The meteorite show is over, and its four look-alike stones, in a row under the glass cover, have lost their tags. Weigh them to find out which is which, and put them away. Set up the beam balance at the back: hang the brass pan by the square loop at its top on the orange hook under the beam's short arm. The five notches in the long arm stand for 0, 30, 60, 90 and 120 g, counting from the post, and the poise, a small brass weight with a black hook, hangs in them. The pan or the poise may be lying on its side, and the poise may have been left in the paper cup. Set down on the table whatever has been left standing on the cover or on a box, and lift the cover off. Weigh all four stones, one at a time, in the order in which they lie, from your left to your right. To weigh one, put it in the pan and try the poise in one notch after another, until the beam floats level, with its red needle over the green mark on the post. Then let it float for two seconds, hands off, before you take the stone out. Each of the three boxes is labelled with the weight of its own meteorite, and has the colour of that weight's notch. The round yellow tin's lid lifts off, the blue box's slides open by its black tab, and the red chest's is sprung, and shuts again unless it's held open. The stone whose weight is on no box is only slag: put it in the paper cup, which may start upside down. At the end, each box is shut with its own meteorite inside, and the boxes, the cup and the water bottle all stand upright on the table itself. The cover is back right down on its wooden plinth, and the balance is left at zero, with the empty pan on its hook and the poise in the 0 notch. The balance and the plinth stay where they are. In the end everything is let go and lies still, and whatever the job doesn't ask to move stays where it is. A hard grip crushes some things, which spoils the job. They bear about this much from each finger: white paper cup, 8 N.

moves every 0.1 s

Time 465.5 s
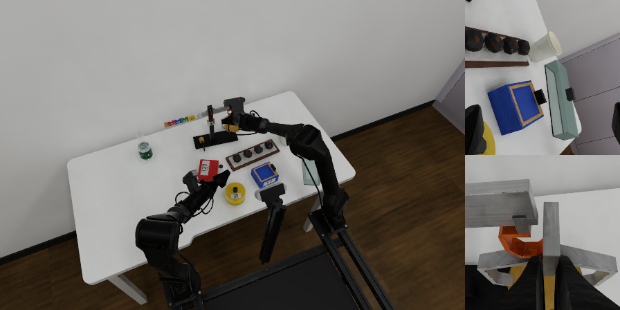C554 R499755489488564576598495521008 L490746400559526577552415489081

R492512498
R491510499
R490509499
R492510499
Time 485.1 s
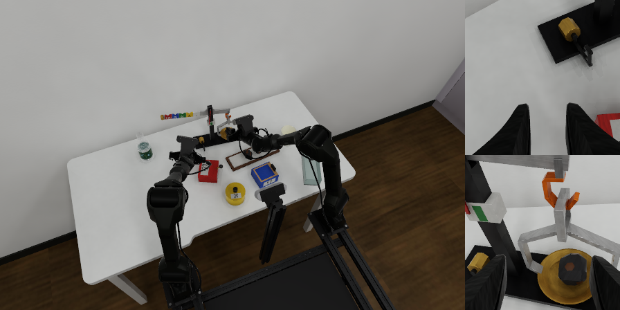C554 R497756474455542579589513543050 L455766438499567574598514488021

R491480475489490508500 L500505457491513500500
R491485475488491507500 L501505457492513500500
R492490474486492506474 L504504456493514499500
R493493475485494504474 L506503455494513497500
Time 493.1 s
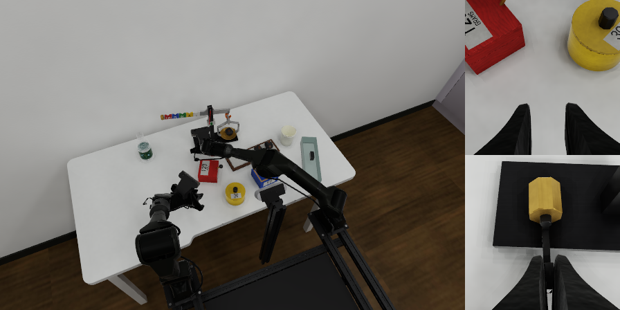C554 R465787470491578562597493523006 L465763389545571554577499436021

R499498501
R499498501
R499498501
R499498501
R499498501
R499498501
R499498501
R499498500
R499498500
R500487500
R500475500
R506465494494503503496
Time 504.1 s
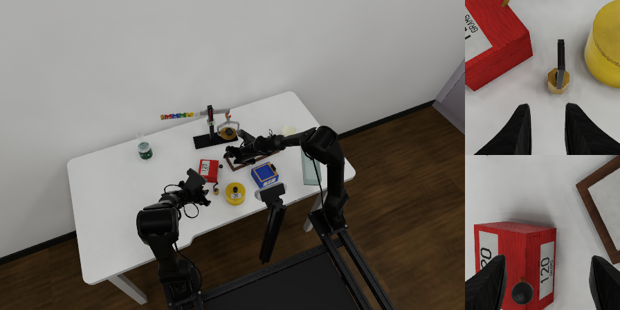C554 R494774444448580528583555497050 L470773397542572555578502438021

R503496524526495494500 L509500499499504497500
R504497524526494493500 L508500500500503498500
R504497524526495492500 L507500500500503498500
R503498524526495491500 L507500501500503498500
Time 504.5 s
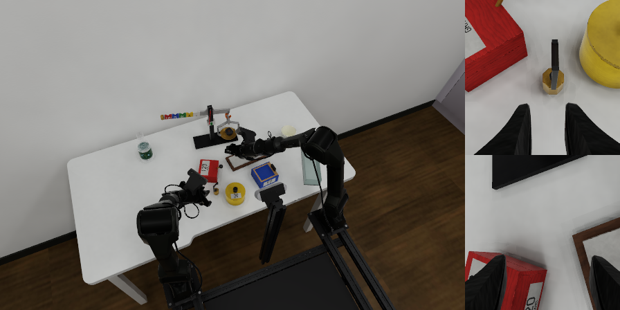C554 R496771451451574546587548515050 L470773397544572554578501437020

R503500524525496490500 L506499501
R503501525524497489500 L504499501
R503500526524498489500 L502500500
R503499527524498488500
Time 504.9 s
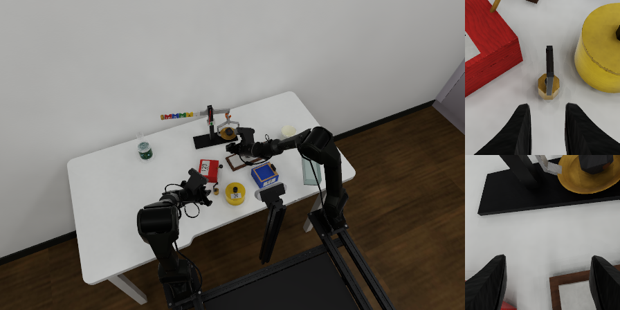C554 R497771459457566562590532529050 L472773397545571554577499436020

R501498530524499488500
R499497532524499488500
R498498534521500489500
R497499533518501490500
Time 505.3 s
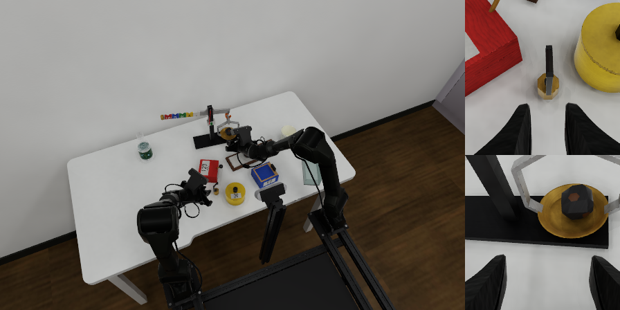C554 R498772468464556575593512535050 L472773397546571554577499436020

R497499530516502491500
R498499523512502494500
R499500519509502496500
R499500517507502498500
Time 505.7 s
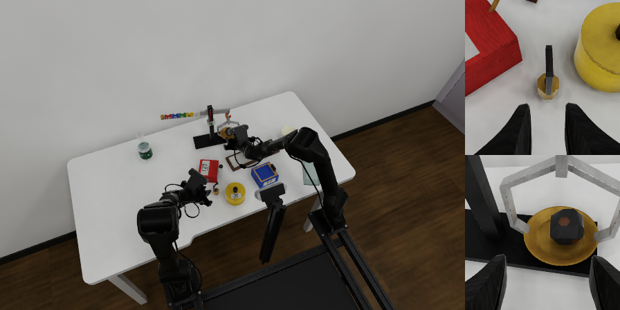C554 R497773473469550581594501535050 L472773397546571554577500436020

R499500516506502498500
R498499515506501498500
R498499514505501498500
R498499513505501498500
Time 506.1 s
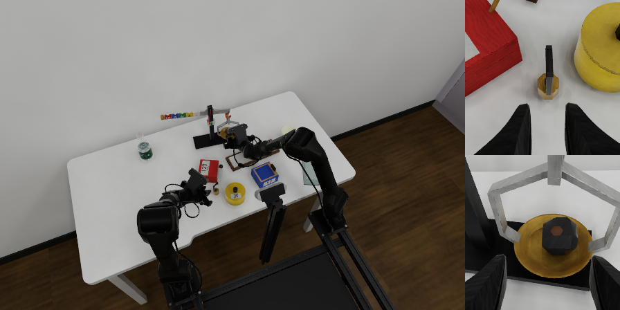C554 R497774477471548583594498534050 L472773397546571554577500436020

R498499513505501498500
R498499511505501499500
R499498508504501500500
R499497506503501500500
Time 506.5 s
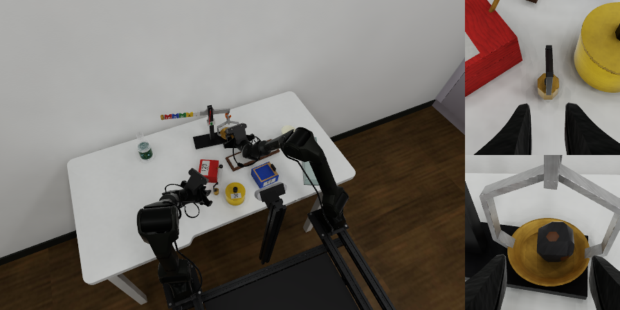C554 R497774479472547584594496534050 L472773397546571554577500436020

R499496505
R498496504
R498497504
R499497504
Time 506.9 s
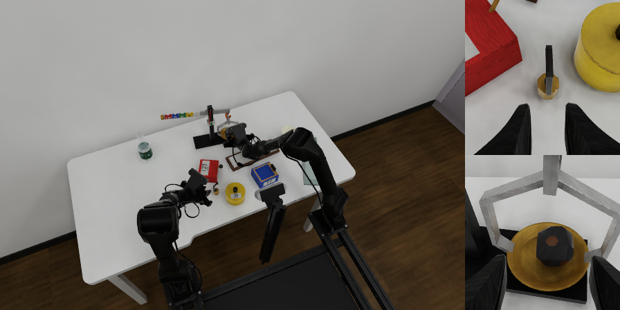C554 R497774480472545585594496533050 L472773397546571554577500436020

R499498502
hold
hold
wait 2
L505505505
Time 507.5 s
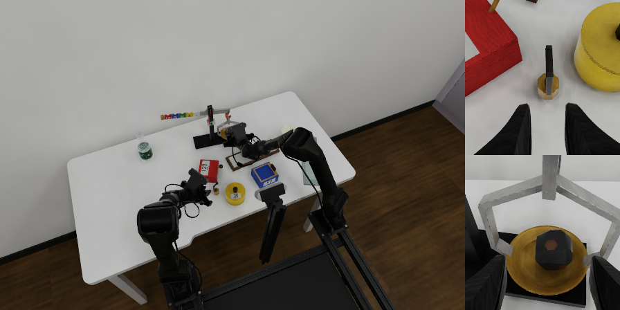C554 R497773480473545585594496533050 L472773397546571554576500435020

L508510509
L509511511500499499500
L506511512
L504509511
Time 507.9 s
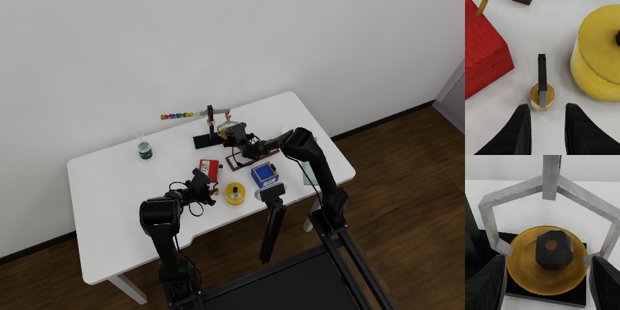C554 R497773480472545585594495533050 L475777400547571553575498434020

L503508509
L502506508
L501506507
L501506507
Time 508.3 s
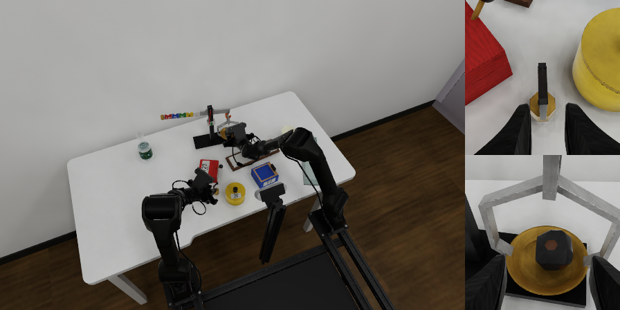C554 R496773480472545585594495533050 L477779402548570553575498434020

L501506507
L500506506
L499504504
L498502503
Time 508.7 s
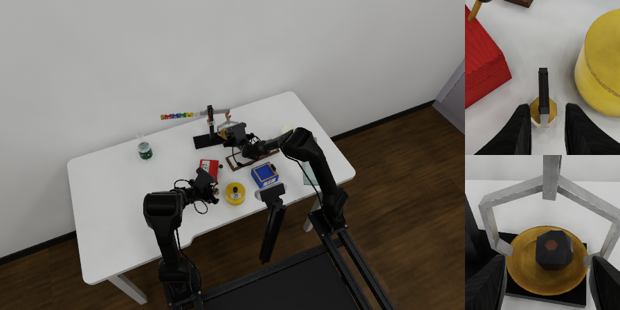C554 R496773480472545585594495533050 L478780403547570553576498435020

L497501502
L497501502
L497501501
L497501501
L498500501
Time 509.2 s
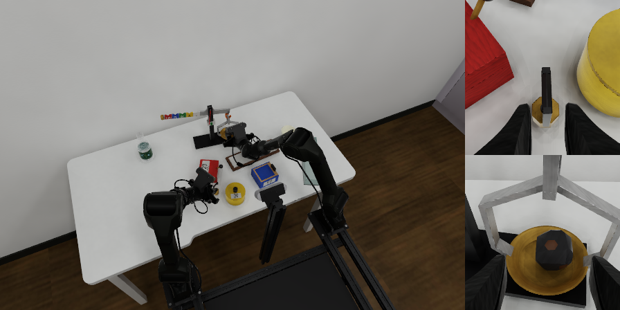C554 R496773480472545585594495533050 L478780403546571553576499435020

hold
L499500500500500500479
L500499501500500499479
L500499501500500499492
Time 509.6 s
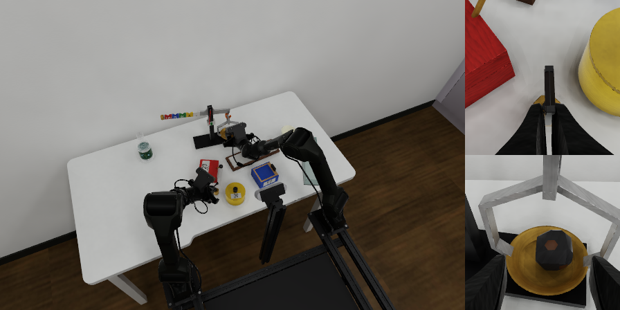C554 R496773480472545585594495533050 L478781403546571553576499436005

L500499500500500499495
L500499500500500499495
L500499500500500499495
hold
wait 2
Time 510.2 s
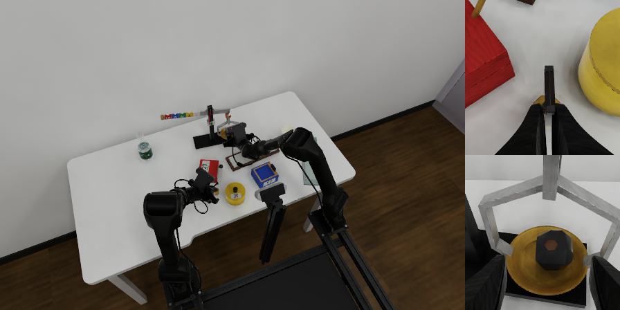C554 R496773480472545585594495533050 L478781403546571553576499436005

hold
L498485501501499500495
L495470501502498501495
L480458508507492503495
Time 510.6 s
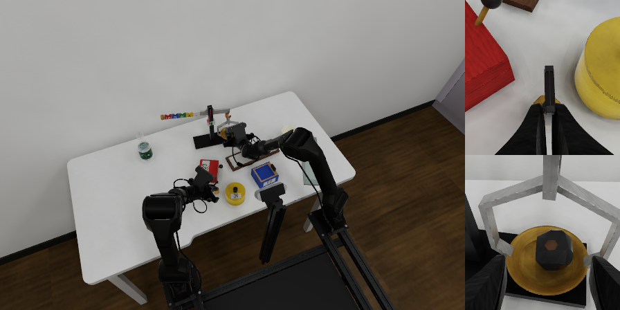C554 R496773480472545585594495533050 L477776403546570554577498436005

L466454514511486505495
L456457520513480507495
L453460522513478507495
L453462525511476507495
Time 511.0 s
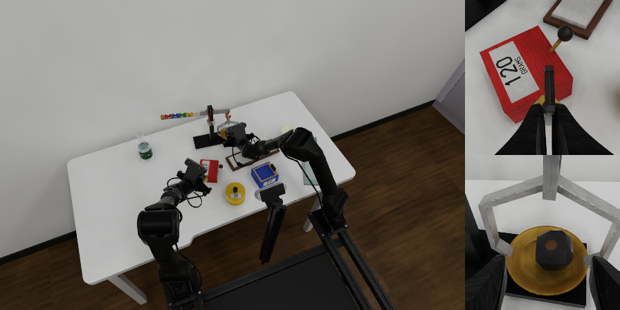C554 R496773480472545585594495533050 L467764410531565570587510452005

L454461527509475507495
L456462529506474506495
L457462529504474504495
L463463530502474502495
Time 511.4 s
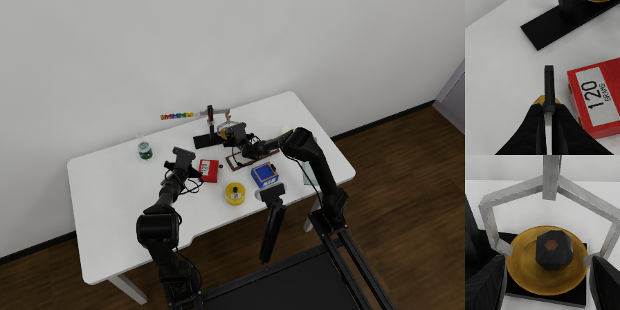C554 R496773480472545585594495533050 L454753420506560579596518479005

L467464531501474501495
L472468535500474498495
L476474537498474496495
L487482538495478494495
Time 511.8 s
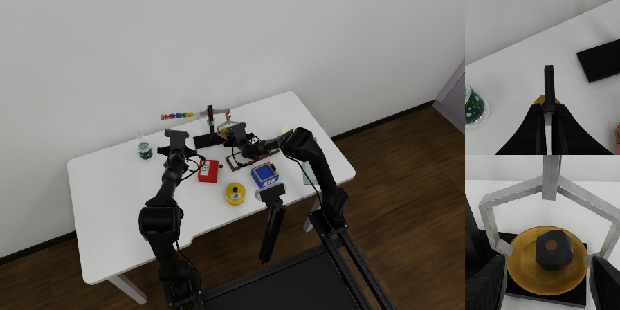C554 R496773480472545585594495533050 L446742434485559579598517506005

L497489538492482491495
L504495532492487491495
L509500531492491491495
L510502530493494492495
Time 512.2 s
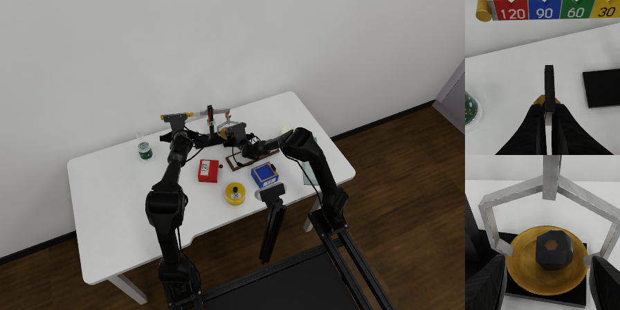C554 R496773480472545585594495533050 L447740447480566572597507521005

L511502528494497494495
L511501523495498495495
L509500517496499496495
L507500513497499497495
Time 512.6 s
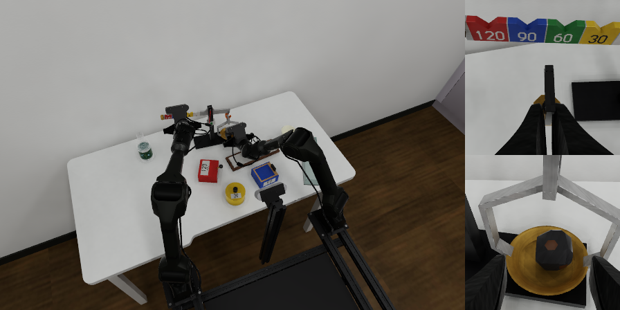C554 R496773480472545585594495533050 L450740456481570569597502524005

L505500511
L504499509499500499495
L504499508
L504499507499500499495
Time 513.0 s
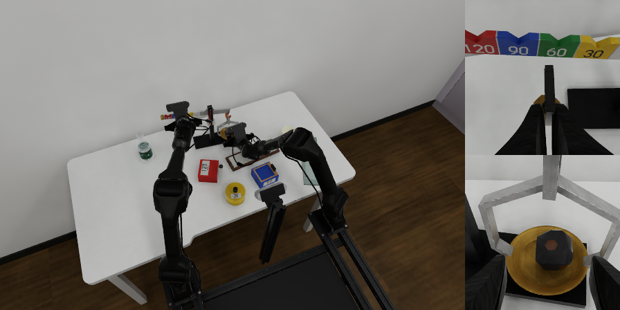C554 R496773480472545585594495533050 L450741460482571568597500525005

L503498507
L503498506499500499495
L503498504
L502498501
